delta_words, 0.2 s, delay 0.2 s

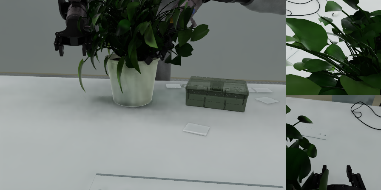R -166 84 579, 14 40 -91, -99 0 -16, 45. L 11 110 605, -58 70 -41, -56 1 83, 8. Camera 245, 0 32 95, 100 -1 0

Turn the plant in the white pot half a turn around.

R right 41 up 6 away 39 tipaway 6 ccw 5 tipleft 2 close 2 L right 8 down 2 away 18 tipaway 1 ccw 12 close 8
